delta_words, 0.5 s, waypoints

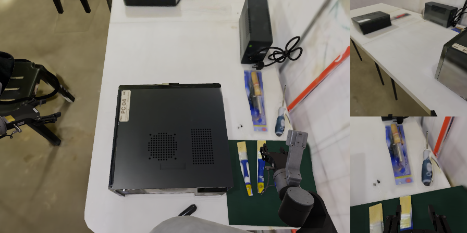R 332 755 238, 17 65 74, 97 0 -22, 49. L -408 668 348, 54 56 63, 76 0 -65, 70. Camera 831, 0 90 43, 100 0 0

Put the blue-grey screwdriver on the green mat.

R right 62 down 5 away 93 cw 5 close 1
